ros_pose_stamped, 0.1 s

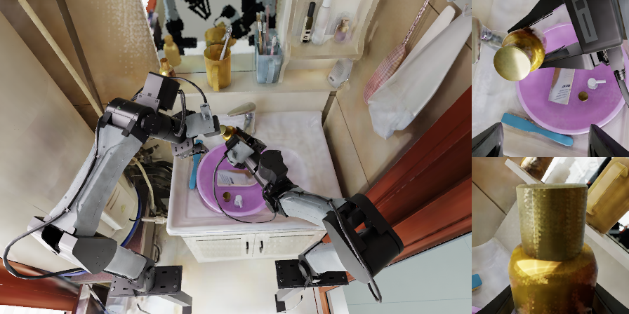R 354 -36 248, 86 51 4, 38 -70 60, 45. L 293 49 316, 32 -51 -79, -95 -16 -28, 59. Camera -134 -32 870, 55 -1 -83, -5 -100 -2
right_pose: {position: {x: 0.3535, y: -0.0362, z: 0.2484}, orientation: {x: 0.576, y: 0.382, z: 0.722, w: 0.039}}
right_gripper: {position: 0.0451}
left_pose: {position: {x: 0.2931, y: 0.0493, z: 0.3162}, orientation: {x: 0.695, y: -0.644, z: 0.310, w: 0.083}}
left_gripper: {position: 0.0595}

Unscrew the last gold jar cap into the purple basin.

right_pose: {position: {x: 0.3341, y: -0.0294, z: 0.2503}, orientation: {x: 0.549, y: 0.413, z: 0.726, w: 0.042}}
right_gripper: {position: 0.0000}
left_pose: {position: {x: 0.2917, y: 0.0434, z: 0.3335}, orientation: {x: 0.674, y: -0.652, z: 0.337, w: 0.089}}
left_gripper: {position: 0.0596}
